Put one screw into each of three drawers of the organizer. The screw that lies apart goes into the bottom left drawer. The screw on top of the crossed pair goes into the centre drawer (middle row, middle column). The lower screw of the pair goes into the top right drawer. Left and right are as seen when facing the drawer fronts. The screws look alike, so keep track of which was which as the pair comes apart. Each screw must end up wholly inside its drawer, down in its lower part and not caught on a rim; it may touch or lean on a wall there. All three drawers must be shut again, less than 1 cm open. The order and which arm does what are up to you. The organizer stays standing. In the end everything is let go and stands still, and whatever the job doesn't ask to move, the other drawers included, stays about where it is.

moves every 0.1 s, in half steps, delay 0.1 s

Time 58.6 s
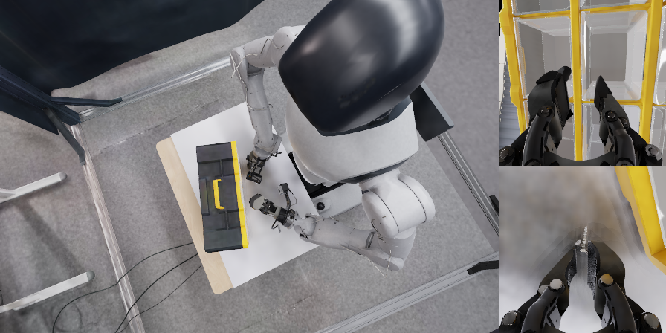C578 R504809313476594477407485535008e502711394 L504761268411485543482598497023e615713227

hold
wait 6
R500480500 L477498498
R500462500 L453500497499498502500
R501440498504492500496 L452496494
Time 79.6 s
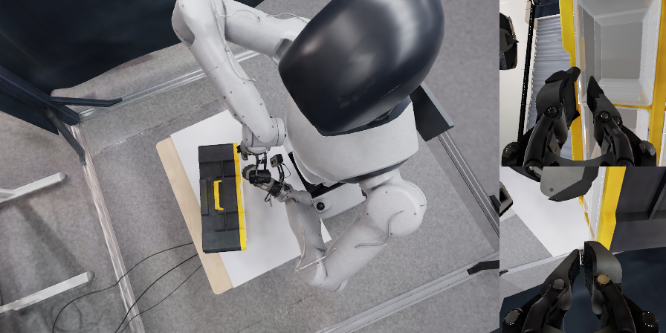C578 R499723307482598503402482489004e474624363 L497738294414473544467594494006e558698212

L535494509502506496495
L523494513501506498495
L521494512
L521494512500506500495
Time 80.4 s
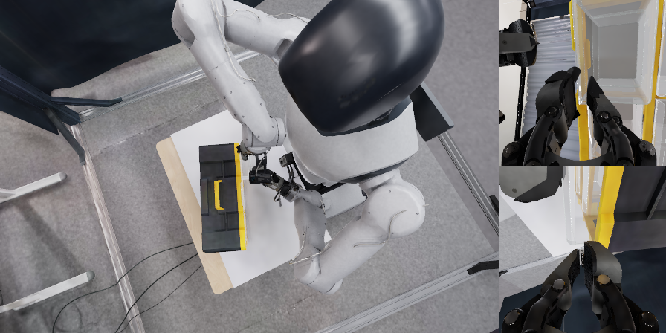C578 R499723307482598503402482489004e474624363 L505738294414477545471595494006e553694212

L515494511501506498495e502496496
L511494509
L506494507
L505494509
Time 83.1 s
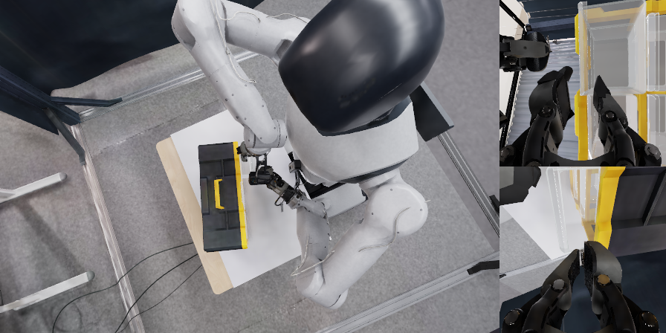C578 R498725306478598502403478490004e474625360 L511738293423486562480598497020e553685205

R497542488499500513496 L523518502497526488500
R499542493499498506496 L532528512498528486500
R501540498 L529530513497528488500e492484499
R500538500 L528536517501528487492e496500505
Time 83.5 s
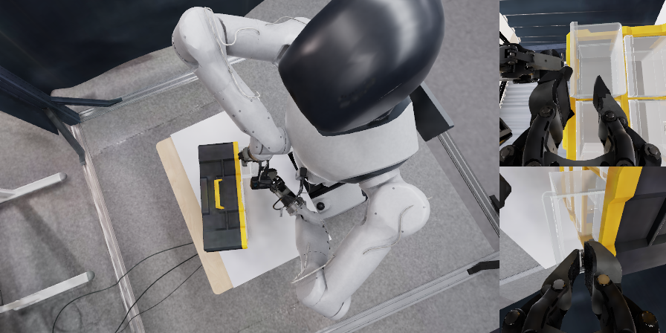C578 R498733303471596501405471489004e474628351 L517742294436495576490599498020e552679202

R500538500 L518542513506526487492
R512526503502502496496 L513528510503516493495
R523512504503502493496 L507512503e519512493
R530504502502500490496 L504502502e532512484
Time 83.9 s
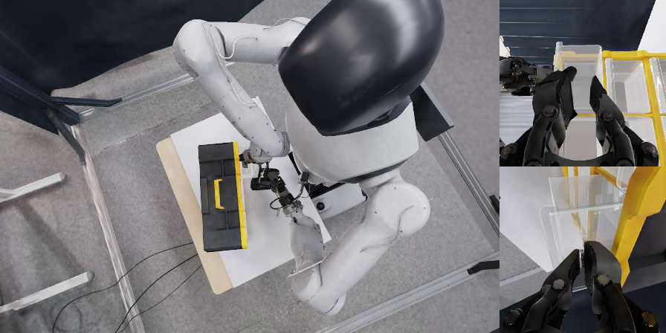C578 R499739304473596502404473490004e473632348 L520748296447497585496600501013e549679204

R530502502500500491496
R529502504500500491496
R529504504500500489496
R510510502501500494496e500502500 Le530512487
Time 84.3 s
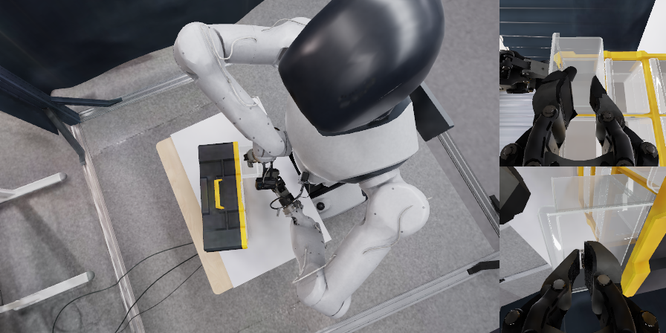C578 R504740304478598502403479489004e472634348 L520748296447497585497600501013e553680202

R489518500e500500500 Le536514483
R485512500 L497500497
R486510498
R486512498
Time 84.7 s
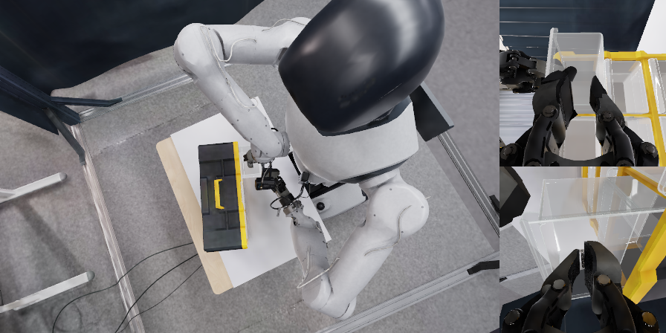C578 R504742304480598502403481489004e472634348 L520748296447497585497600501013e557682200

R485514500 Le533512486
R491508500 Le537512486
R493506501
R492508499
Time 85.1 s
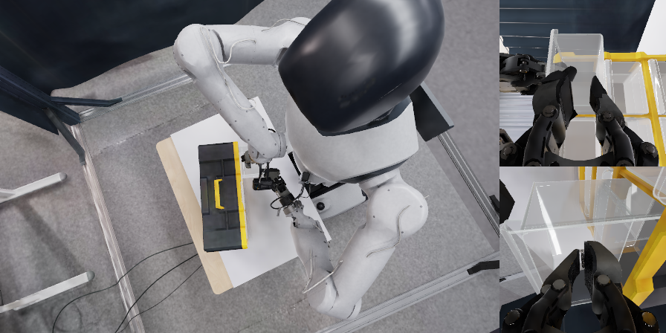C578 R502744304480598502403481489004e472635348 L521748296447497585497600502013e560683199

R489510500
R487510499 Le533510491
R489510500 Le535512490
R494506499500502500514
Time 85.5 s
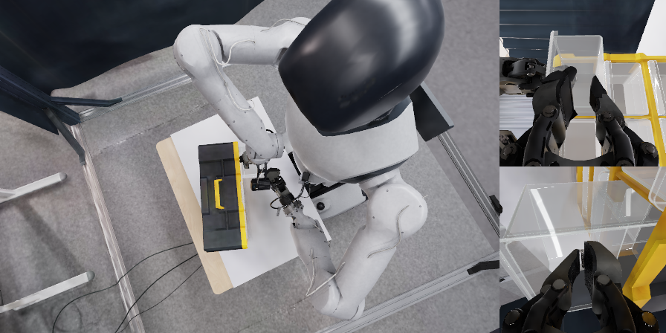C578 R500746304480598502403481489004e471636349 L521749296447497585497600501013e562683198

R498502499500500500507
hold
hold
hold
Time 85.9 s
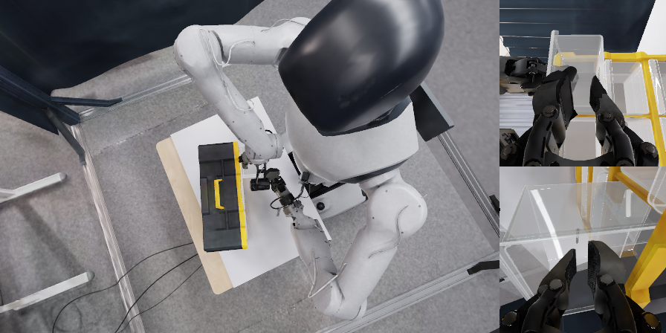C578 R499746304480598502403481489011e471636349 L520748296447497585497600502013e564684198

hold
hold
hold
hold
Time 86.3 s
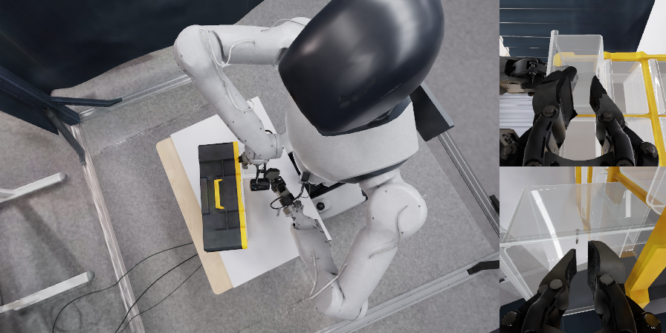C578 R499746304480598502403480489011e471635349 L520749296447497585497600501013e564684197

hold
R504470500
R512442499
R509452495
R509452495 Le521508496
R513438499 Le527510494
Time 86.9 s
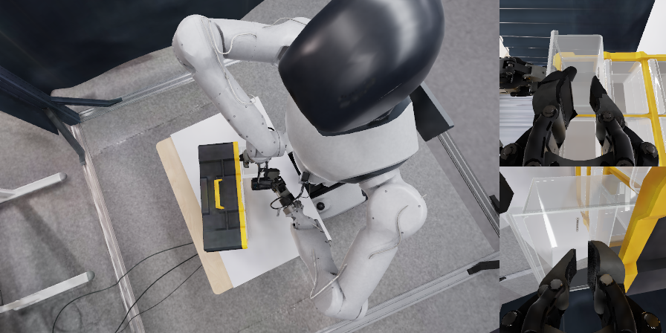C578 R501738304480598503402481489011e472631351 L521749296447497585497600501013e565684197

R508452493
R507452494 L477502503500498500500
R513436499 L457504507500496500500
R509452495 L467500505e511514505
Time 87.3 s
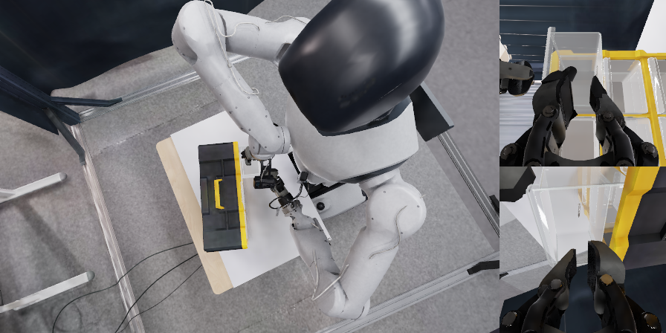C578 R503727304481598504402481489011e474626354 L518749297446497584498600502013e566686198

R502482495 L457498503499484502500e531526503
R502496501 L438500496500468500500
L461496500502480501500
L468496503502484501500
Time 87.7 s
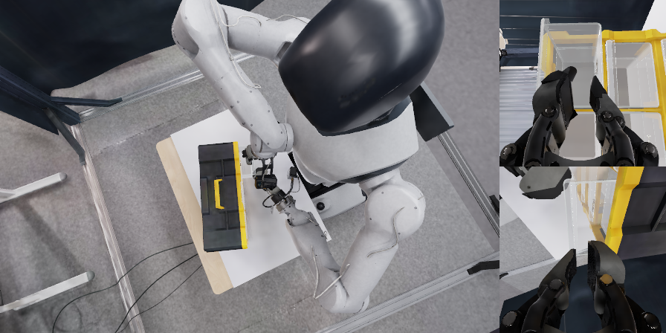C578 R504723303480598502403481489011e475623356 L508749297435497576496600500013e568690200

L459500499501478498500
L458498501503480499500e523530513
L476498500500488500500e527524508
L481500498500492500500
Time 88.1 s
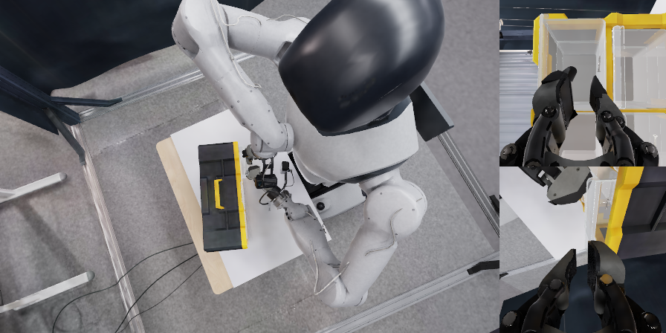C578 R504723303480598502403480489011e475623356 L501749297426497567496600501013e569694202

L478500495500492500500
L477500496500492500500
Re505490498 L482502496500494500500
Re505488498 L486502498500494500500
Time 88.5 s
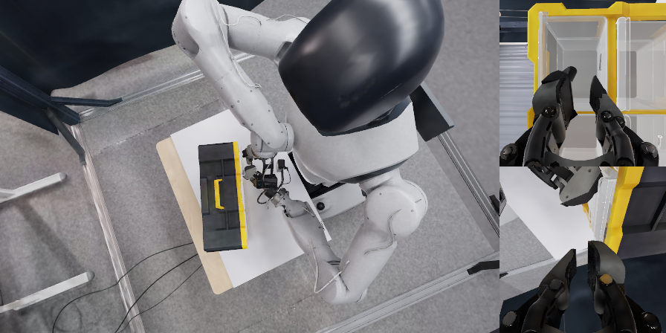C578 R504723303480598502402481489011e475623356 L497749297422496563496600501013e569696203

L486502496
L486502496
L485502493e513506499
L487500494e516506498
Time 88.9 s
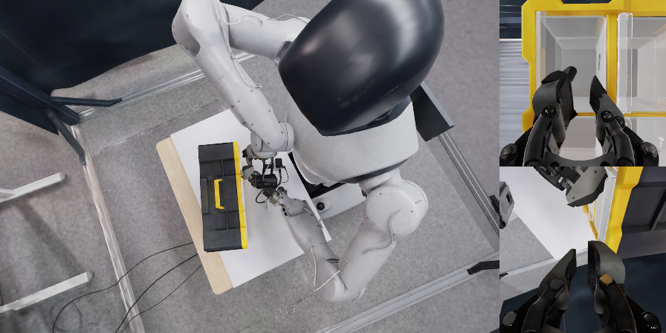C578 R504723303480598502403480489011e476622355 L495749297421496561496600501013e569697205

L493502492
L496504494
L498504495
L498504495
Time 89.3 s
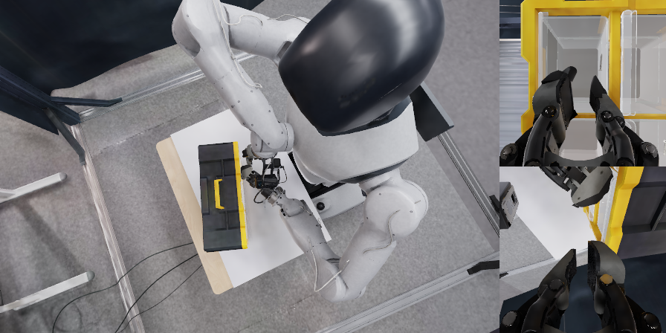C578 R504723303480598502403480489011e476622355 L493749297421496561496600501013e570697205

L498502495
L498502495
L498502495
L499500497
L499500497
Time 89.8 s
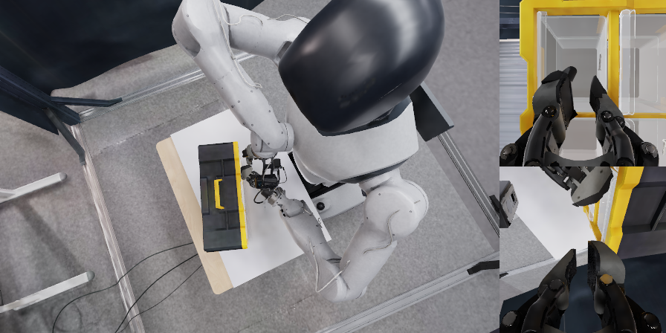C578 R504723303480598502403480489011e476622355 L493749297421496561496600501013e571697204

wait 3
R500498500500502500509 L519500478500500500509
R500494500500502500509 L541500457500500500509
R500494500500500500506 L536504468499502497505
R500494500500500500511 L537504475499502497510
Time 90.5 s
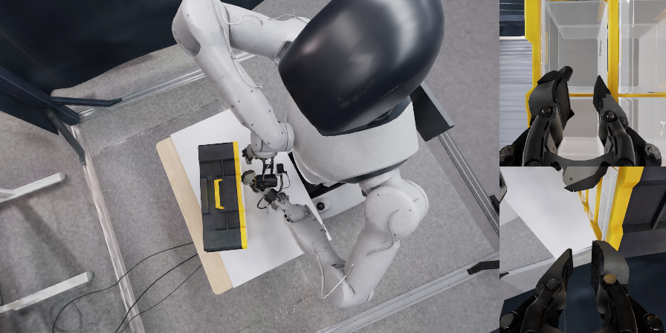C578 R504723304480598503402481489019e476621355 L497749291421497561496600500021e575695201

R500494500500500500511 L541498472500502500510e543490482
R500492500500500500507 L540502470500502500506e545490483
R500494500 L524500485
R501496498498500499510 L519500491500502500510
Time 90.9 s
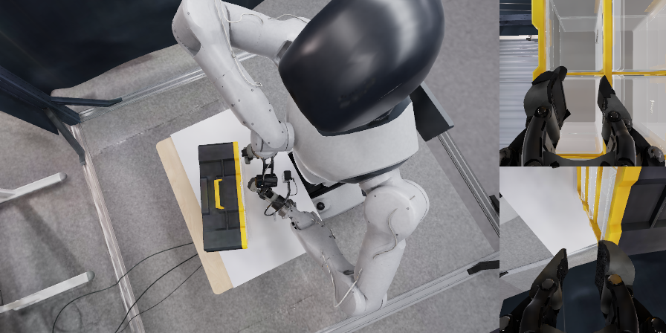C578 R504722304480598503403480489029e476621356 L504749285421497561496600500030e582693198

R501496498498500499510 L522498490502502501510
R500496500500500500506 L523502488501502498506
R498496499 L522504495
L517500497e523500497
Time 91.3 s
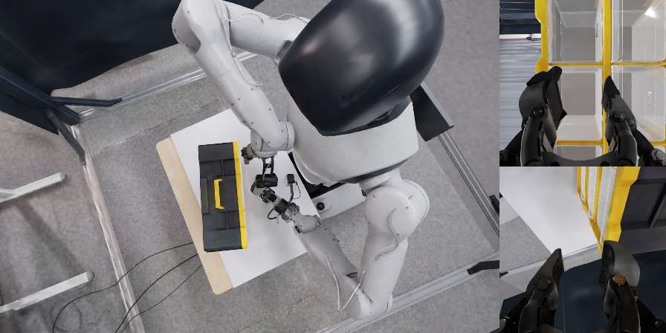C578 R504721304480598503403481489039e476621356 L506749281421497561496600500040e585691196

R499496497 L517500497e524502500
R501496498 L515500496
L514500498
L514498498
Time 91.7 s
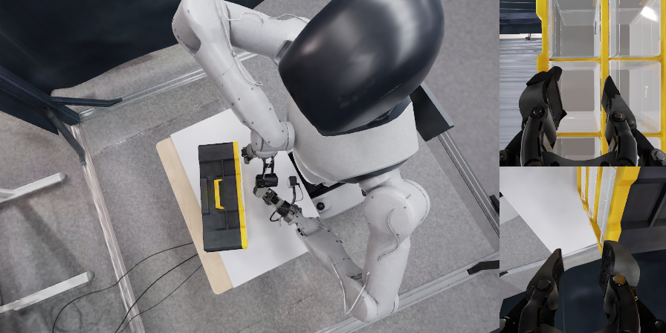C578 R504721304480598503403481489039e476621356 L508749279421498561497600500040e588691196

L513500501
L509500504
Re504492500 L507500508
Re504492500 L507500508
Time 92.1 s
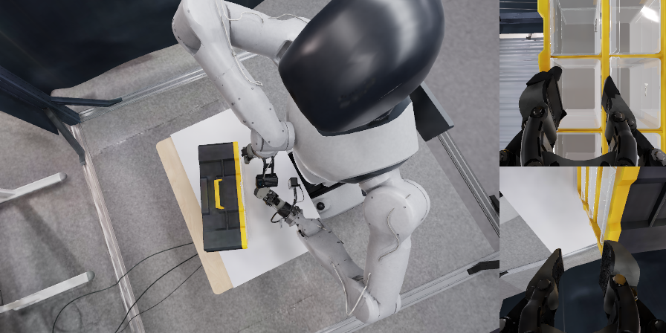C578 R504721304480598503403481489039e476620356 L509749278421497561497600500040e589690195

L506500507
L506500507
L506500505
L505500504
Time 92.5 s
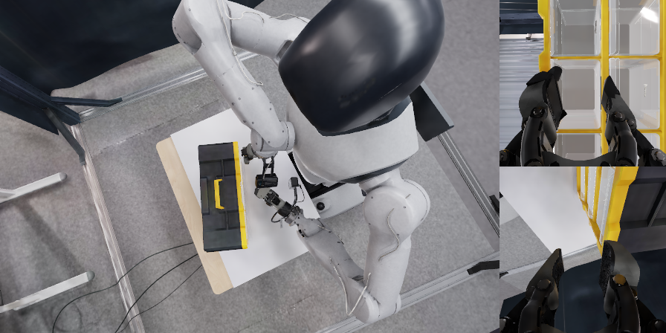C578 R504721304480598503403480489039e477620356 L510749279421497561497600500040e589690195

hold
hold
hold
hold
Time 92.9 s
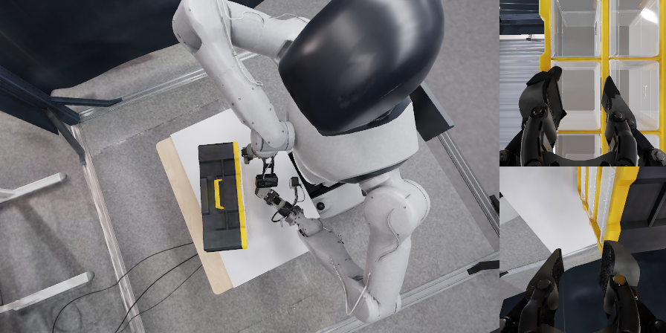C578 R504721304480598503403481489039e477620356 L510749279421497562497600500040e589690195

hold
hold
hold
hold
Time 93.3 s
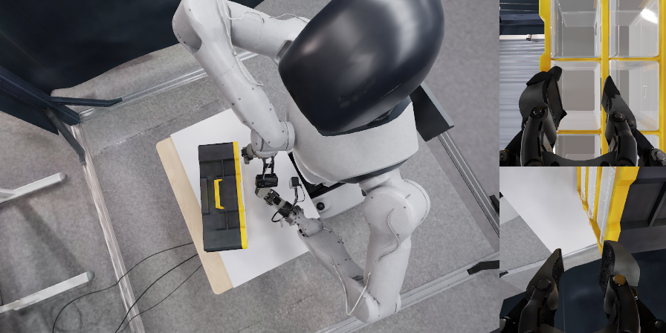C578 R504721304480598503403481489039e477620356 L510749279421497562497600500040e589690195

hold
hold
hold
hold
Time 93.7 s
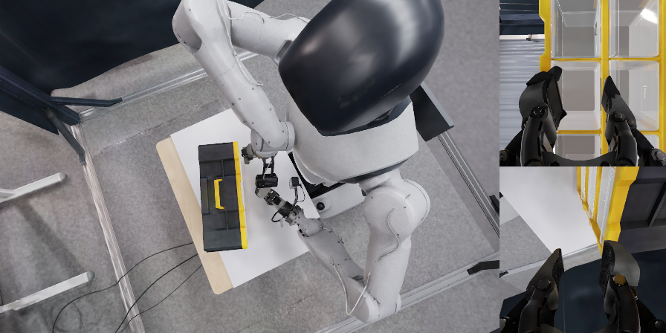C578 R504721304480598503403481489039e477620356 L510749279421497562497600500040e589690195

hold
hold
hold
hold
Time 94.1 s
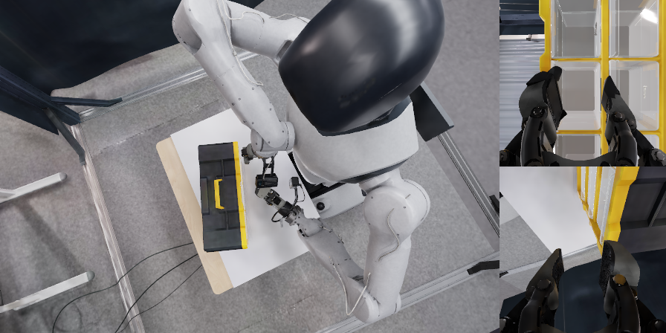C578 R504721304480598503403481489039e477620356 L510749279421497562497600500040e589690195

done
